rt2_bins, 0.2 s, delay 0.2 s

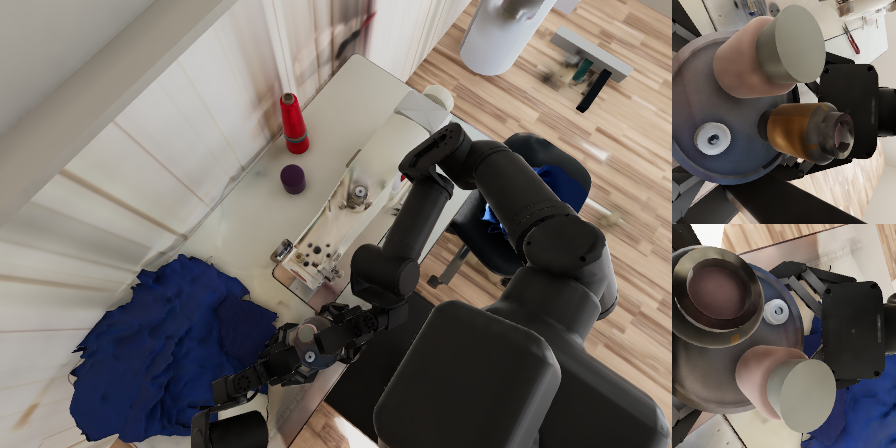R 191 52 51, 28 51 -81, 87 -49 0, 96. L 216 98 50, -33 -65 -69, -89 45 0, 97. Camera 202 12 951, 15 -21 -97, -80 -60 0

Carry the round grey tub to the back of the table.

0 130 134 140 128 128 128 44 130 133 140 128 128 128 44
